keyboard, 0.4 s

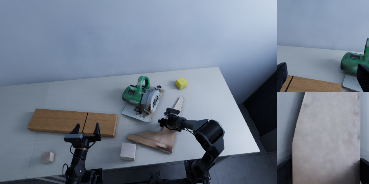R 197 1036 417, 12 96 27, 95 -3 -32, 89. L -270 796 321, 4 11 99, 99 -14 -2, 100. Camera 1053, -1 83 55, 100 2 0

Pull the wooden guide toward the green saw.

R> f4 z11
